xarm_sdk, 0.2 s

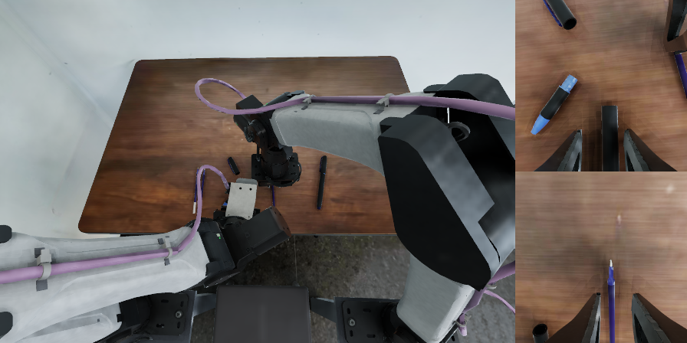R 284 -18 24, -1 -1 -100, 5 -100 1, 22. L 210 54 22, 63 -1 -78, -6 -100 -3, 29. Camera 53 1 555, 44 4 -90, 4 -100 -3
right.set_servo_cartesian([284.2, -17.7, 23.8, 179.2, 0.9, 2.8])
right.set_gripper_position(208)
left.set_servo_cartesian([209.9, 54.1, 22.1, -177.9, -38.9, -4.5])
left.set_gripper_position(279)

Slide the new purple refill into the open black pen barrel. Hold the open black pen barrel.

right.set_servo_cartesian([281.4, -18.7, 11.0, 179.2, 0.9, 2.9])
right.set_gripper_position(209)
left.set_servo_cartesian([210.4, 49.8, 15.7, -179.1, -39.0, -4.0])
left.set_gripper_position(275)
